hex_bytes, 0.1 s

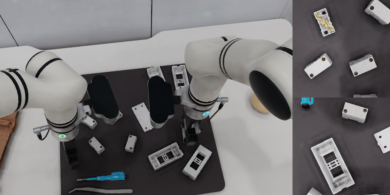R 99 751 288, -4 100 -1, -6 0 100, 36. L -178 747 234, -13 99 -5, 35 -1 -94, 48. Camera 789, 0 89 46, 100 0 0

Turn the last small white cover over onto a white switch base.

8AC7BE7F07E48EB7FBFEF7FF8217BE7EF8197D678B
